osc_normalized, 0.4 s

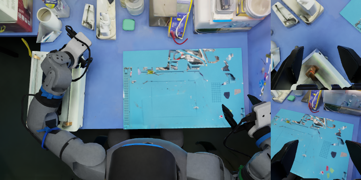R 162 -275 195, 76 33 -57, 35 -93 -7, 82. L 332 207 140, 43 -25 -87, -70 -70 -14, 58. Camera 146 8 847, 8 4 -100, 0 -100 -4

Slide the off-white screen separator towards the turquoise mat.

[0.000, 0.000, 0.000, 0.000, 0.000, 0.000, -1.00, 0.003, 0.094, 0.029, 0.008, 0.201, 0.126, -0.29]
